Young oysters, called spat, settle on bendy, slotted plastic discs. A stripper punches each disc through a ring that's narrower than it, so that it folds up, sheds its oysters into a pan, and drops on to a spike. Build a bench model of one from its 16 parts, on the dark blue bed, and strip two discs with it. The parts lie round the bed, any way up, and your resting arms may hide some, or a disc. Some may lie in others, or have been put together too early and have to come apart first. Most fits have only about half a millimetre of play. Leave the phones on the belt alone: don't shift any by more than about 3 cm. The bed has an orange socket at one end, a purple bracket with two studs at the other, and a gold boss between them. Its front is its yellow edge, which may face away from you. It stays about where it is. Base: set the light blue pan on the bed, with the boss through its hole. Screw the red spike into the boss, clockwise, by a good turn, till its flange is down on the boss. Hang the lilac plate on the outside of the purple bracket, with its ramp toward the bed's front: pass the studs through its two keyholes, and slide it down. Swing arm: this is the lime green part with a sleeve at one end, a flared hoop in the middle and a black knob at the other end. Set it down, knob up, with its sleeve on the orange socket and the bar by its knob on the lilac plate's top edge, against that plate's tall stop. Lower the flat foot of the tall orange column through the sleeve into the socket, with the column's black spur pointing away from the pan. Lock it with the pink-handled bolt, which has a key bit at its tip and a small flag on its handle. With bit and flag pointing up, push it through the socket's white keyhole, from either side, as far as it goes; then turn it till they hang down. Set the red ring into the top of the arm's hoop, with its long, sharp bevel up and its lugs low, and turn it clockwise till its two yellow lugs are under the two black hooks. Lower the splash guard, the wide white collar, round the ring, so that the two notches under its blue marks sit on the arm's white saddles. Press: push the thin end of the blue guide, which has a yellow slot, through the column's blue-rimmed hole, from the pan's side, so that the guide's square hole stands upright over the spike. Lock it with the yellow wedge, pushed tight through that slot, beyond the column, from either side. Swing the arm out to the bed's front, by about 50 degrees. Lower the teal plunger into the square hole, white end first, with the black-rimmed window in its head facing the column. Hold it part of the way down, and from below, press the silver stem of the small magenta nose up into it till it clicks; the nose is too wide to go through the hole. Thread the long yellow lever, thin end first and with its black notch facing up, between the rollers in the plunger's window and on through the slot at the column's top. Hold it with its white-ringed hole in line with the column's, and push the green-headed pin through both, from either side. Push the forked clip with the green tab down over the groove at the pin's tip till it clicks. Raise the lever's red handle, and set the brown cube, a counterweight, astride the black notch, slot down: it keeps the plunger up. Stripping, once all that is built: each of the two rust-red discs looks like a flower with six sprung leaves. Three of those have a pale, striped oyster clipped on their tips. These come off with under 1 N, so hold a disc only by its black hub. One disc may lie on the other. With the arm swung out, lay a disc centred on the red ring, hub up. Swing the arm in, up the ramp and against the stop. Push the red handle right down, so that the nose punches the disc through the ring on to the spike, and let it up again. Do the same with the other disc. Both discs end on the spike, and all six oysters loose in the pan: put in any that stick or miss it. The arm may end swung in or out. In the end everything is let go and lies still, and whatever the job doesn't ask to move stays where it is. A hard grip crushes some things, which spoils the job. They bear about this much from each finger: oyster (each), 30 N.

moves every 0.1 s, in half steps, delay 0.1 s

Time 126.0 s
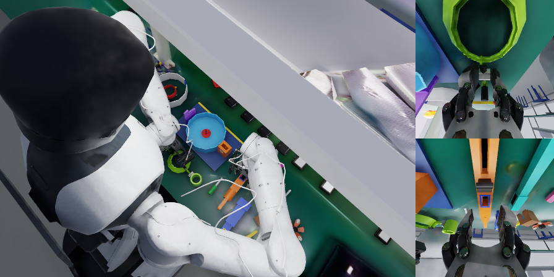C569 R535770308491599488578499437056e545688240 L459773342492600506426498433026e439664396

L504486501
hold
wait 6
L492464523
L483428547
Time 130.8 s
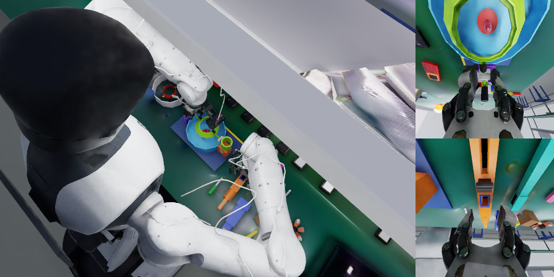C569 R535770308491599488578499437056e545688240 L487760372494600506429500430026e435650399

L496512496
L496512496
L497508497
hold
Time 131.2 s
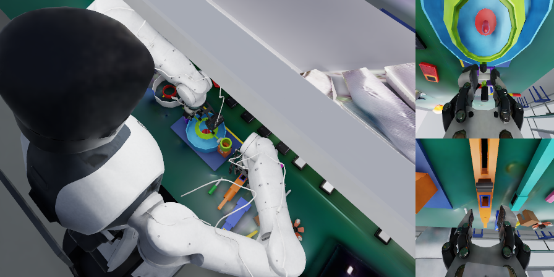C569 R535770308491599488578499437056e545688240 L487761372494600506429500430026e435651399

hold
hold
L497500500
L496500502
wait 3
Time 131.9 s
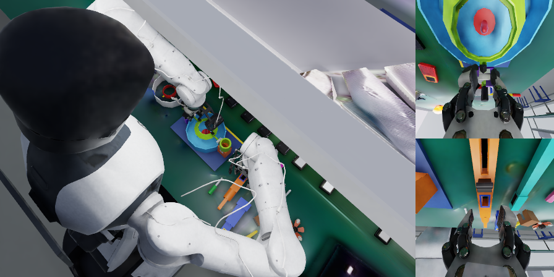C569 R535770308491599488578499437056e545688240 L486762372494600506429499430026e435651399

hold
L501500501499502499514
L501500501499502499512
L501482499500500500509
Re509478505 L503464497
Re510474507 L506454497
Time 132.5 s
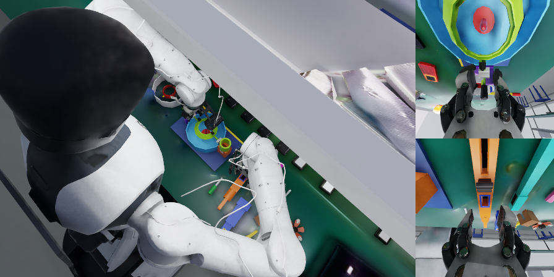C569 R535770308490599488578500437056e545688240 L486758372493600506429499430036e434649399

R507498498 L506456497
L497446509501516501491
L489436520503530503491
Re509476505 L494452519503522500494
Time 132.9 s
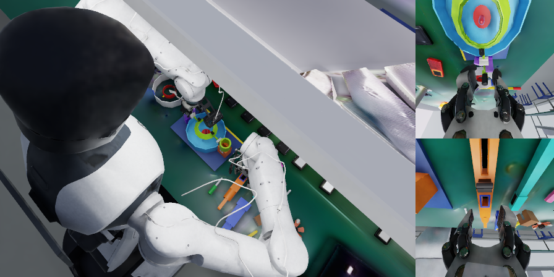C569 R535770308491599488578499437056e546685241 L485748373492599507422499438028e431643400

Re510472507 L488458527503522500500
R506498500 L476454538503530503500
L483464533503520500500
L479478537503522500500
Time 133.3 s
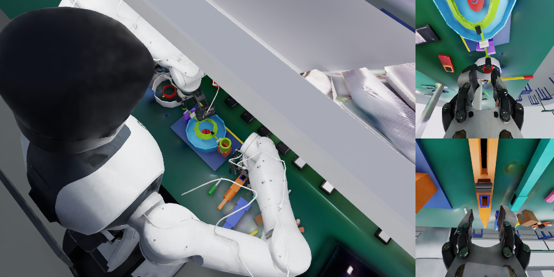C569 R536770308492599488578499437056e547682242 L482740379494599511413500451027e424637402

L465484549504530501500
Re507478507 L472488539504520501500
Re507476507 L471504536503522503500e469494510
R504498498 L468516549504530501500
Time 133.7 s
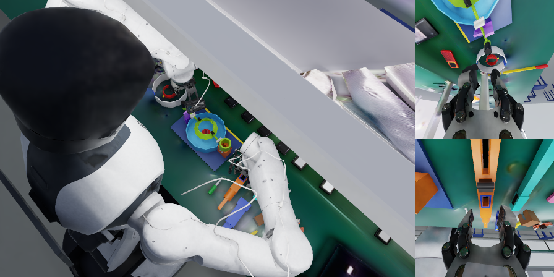C569 R536770308492599488578499437056e547681242 L477738388495599515405500469027e417635404

L470514538503520503500
L473528529500520503500
L473542538503530500500
L473536526501520501500e482508508
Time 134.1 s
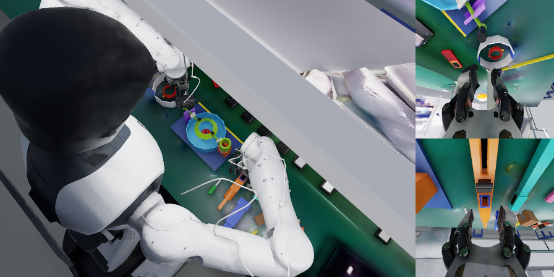C569 R536770308491599488578499437056e548680243 L472743398499598520401501488027e411638407

Re504482507 L475542518500520503500e496502502
Re504480507 L480552530507530501500
L477546519503520503500
L478548509500518503500
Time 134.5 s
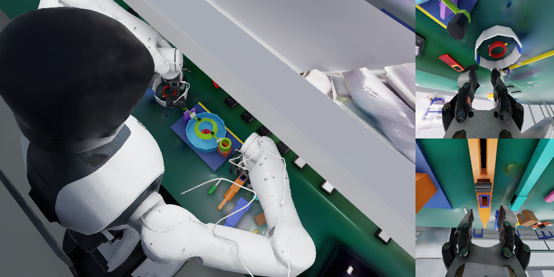C569 R536770308492599488578499437056e548678243 L468752402501598522400501504027e409641408

L486548515501524501500e518498495
L479552511502522504500e528488491
L489526515504512501500
L493522507501508501500
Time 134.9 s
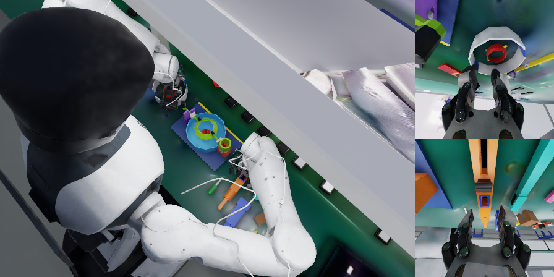C569 R536770308491599488578499437056e548677244 L466760405505597523402500518027e411642408

Re503486506 L496524504501512501500e522496494
Re503486506 L492528503501512501500e525492491
L495520506503510500500
L497516506501506501500
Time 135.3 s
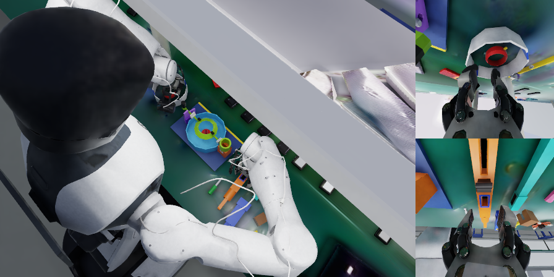C569 R536769308492599488578499437056e549676244 L465764406507597524403501526027e414641407

L497514503500506500500
L497512503
L494514500501504501500e514498494
L496514502501506501500e517496494
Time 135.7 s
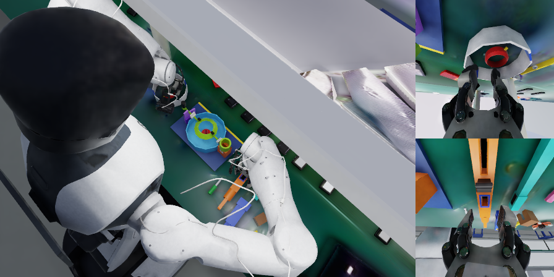C569 R536770308491599488578499437056e549676244 L465767406508597525404501529027e415642407

L497510503501506501500
L499504504
Re502490504
Re502490504
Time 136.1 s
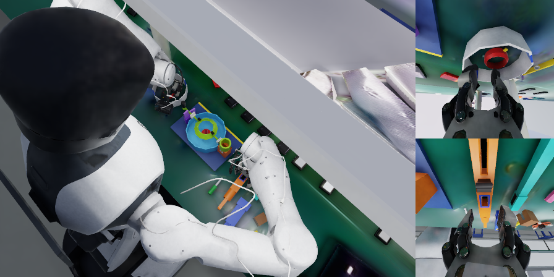C569 R535770308491599488578500437056e549675244 L465768406508596525405500531027e417642406

hold
hold
hold
hold
R497514497
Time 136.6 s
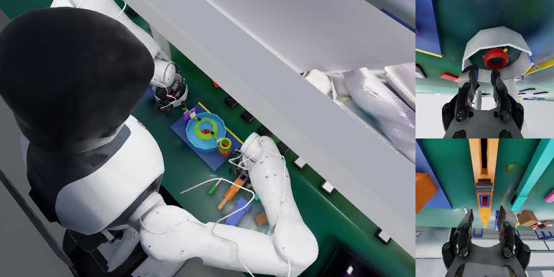C569 R536770308491599488578499437056e549675245 L465768406508596525405500531027e417642406

R496526493
R494520492
R496520493
R497522497
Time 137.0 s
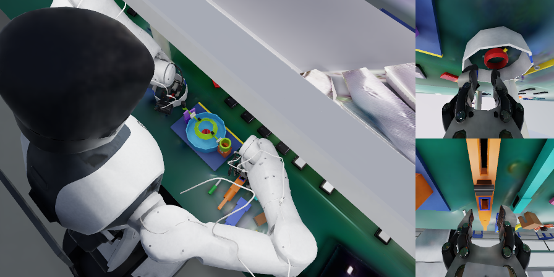C569 R535773307492599488578499437056e549676245 L465768406508596525405500531027e417642406

R496516496499502501500
R496514496
R500514497
R498514496
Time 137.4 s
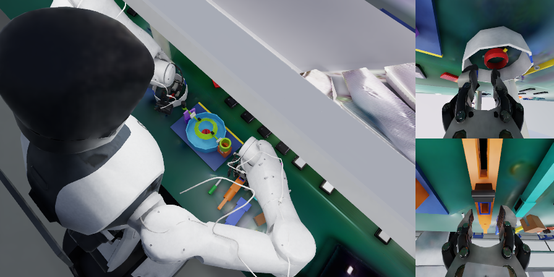C569 R535777307491599488577499437056e549678245 L465768406508596525405500531027e417642406

R497514497
R497514497
R497514497
R499510499
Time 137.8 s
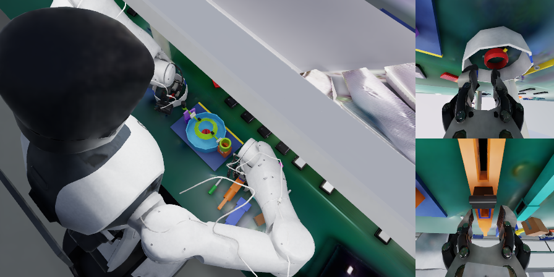C569 R534779307491599488577499437056e548679246 L465768406508596525405500531027e417642406

R499506499
hold
hold
hold
R499502499500500500460
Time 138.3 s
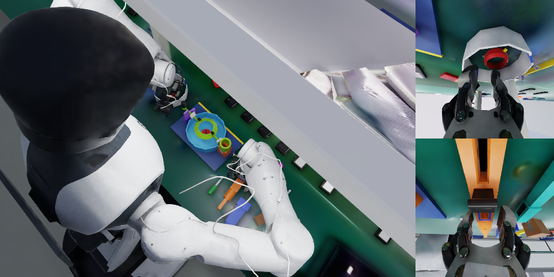C569 R534780306491599488577499437056e548679246 L465768406508596525405500531027e417642406

R499500499500500500460
R499500499500500500460
R501500499500500500466
R501500499500500500466
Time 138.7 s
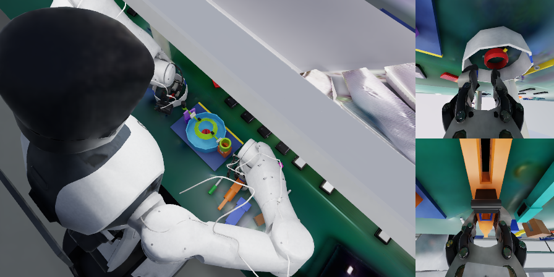C569 R534780306491599488577499437035e548679246 L465768406508596525405500531027e417642406

R501500499500500500466
R501488499
R501476499
R503456503
R503442506
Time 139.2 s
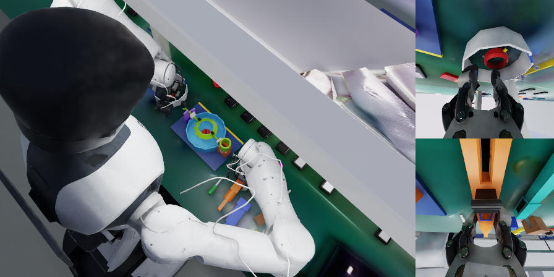C569 R534776305490599487577499437035e549677244 L465768406508596525405500531027e417642406

R504438507
R504438507
R504460507
R504484507
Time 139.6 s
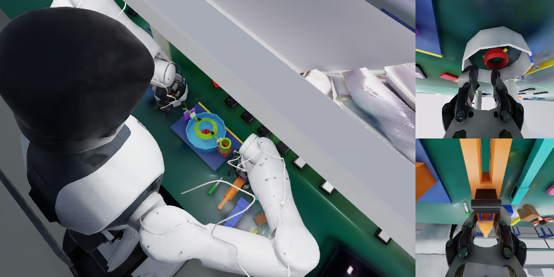C569 R534765306491599488578499437035e549673242 L465768406508596525405500531027e417642406

R503496503
R503498503
R503498503
R503498503
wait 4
R499484504510490493490
R499466510519478485490
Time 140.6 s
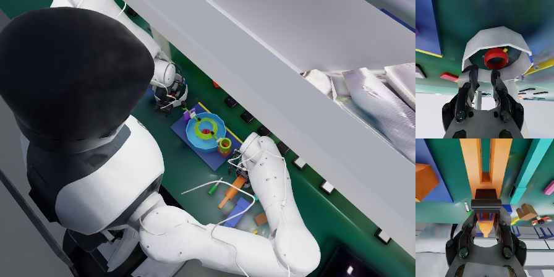C569 R535764307494599490579499439035e549672240 L465768406508596525405500531027e417642406

R493458510524472486490
R493460510524472486490
R493462510524474486490
R491462513525474488490
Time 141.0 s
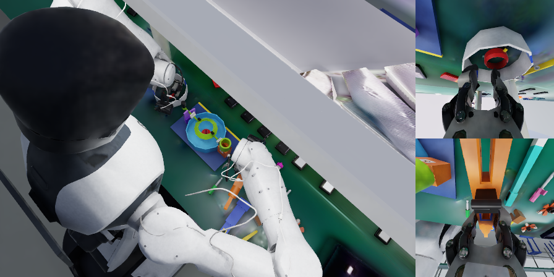C569 R534755309505600508589499455035e547669231 L465768406508596525405500531027e417642406

R491462513527474489490
R489460515528474491490
R489462515527474492490
R491462516527474495490
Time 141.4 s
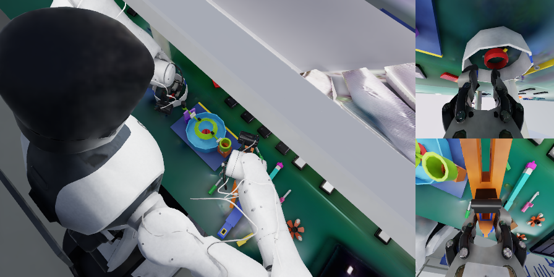C569 R533747313509595528596499473035e542668221 L465768406508596525405500531027e417642406

R489462517527476495490
R491462519530476495490
R487462520530474498490
R491464519527476498490
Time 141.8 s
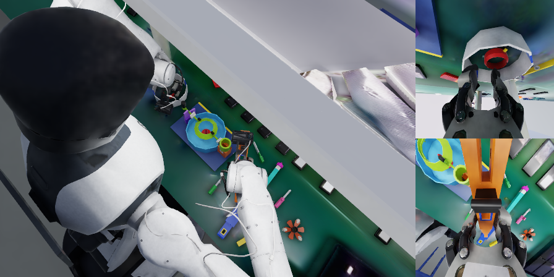C569 R530740317504587549600500492035e536668211 L465768406508596525405500531027e417642406

R489464520528476499490
R488464522530476500490
R488466522528476502490
R491468522527476503490
